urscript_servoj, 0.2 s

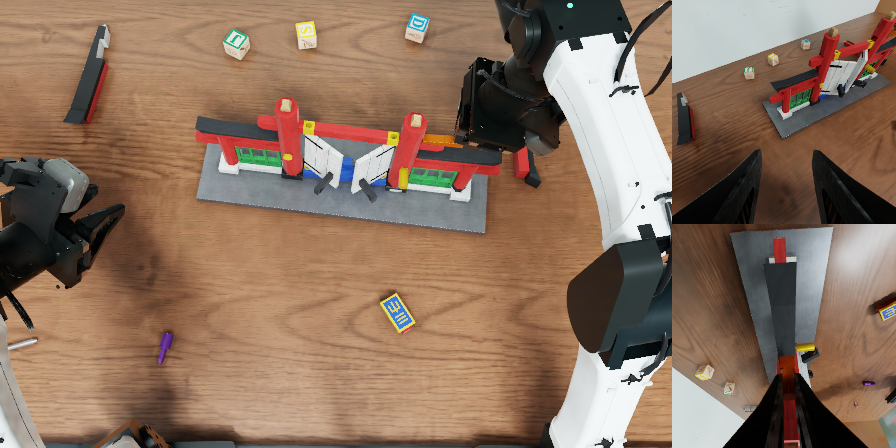R joints 11 118 116 -83 -16 107, 400 -129 185, 4 27 -96, -99 11 -1, 11. L joints 36 70 52 -46 56 59, 288 293 220, 70 -51 -50, -59 -81 0, 41. Camera 31 37 885, 33 -1 -94, 1 -100 1
servoj([0.1903, 2.0602, 2.0316, -1.4425, -0.2792, 1.8692]) # right
rq_move(226) # right
servoj([0.6246, 1.2283, 0.9129, -0.7985, 0.9842, 1.0231]) # left
rq_move(142) # left

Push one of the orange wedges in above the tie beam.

servoj([0.1892, 2.0642, 2.0437, -1.4470, -0.2837, 1.8706]) # right
rq_move(255) # right
rq_move(143) # left
